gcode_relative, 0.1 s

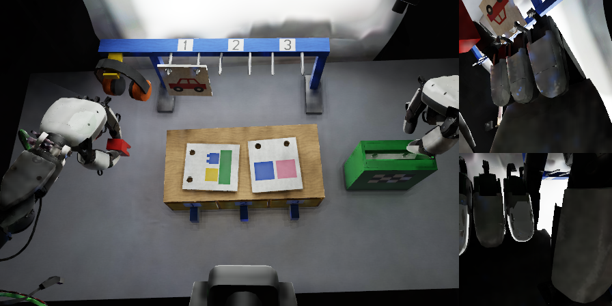R 404 -296 225, -10 71 -70, -99 2 17, 20, tips 40 98 68, 43 51 73, 26 76 4, 40 74 -8, 53 73 -26. L 413 261 216, 3 -69 -72, 99 -7 11, 20, tips 37 -96 69, 36 -50 71, 20 -73 12, 33 -72 -2, 47 -71 -16. Camera 145 -4 862, 35 6 -93, -1 -100 -7

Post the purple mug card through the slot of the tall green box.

T1 G91 G1 X0.1 Y0.3 Z-0.3 A0.0 B0.0 C0.0 S28.6
T2 G91 G1 X12.9 Y-5.6 Z0.7 A-1.1 B0.0 C-1.3 S0.0
